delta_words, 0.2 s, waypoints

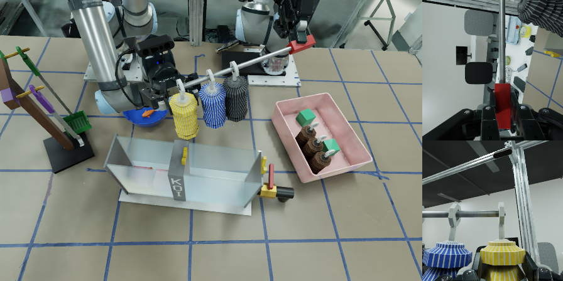R -34 380 302, 39 -34 -86, -90 3 -43, 52. L 200 301 419, 12 34 -93, -11 94 32, 20. Camera 796, 6 87 50, 100 -7 0

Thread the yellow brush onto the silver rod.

R right 4 up 1 away 2 tipaway 0 close 40 L right 0 close 20
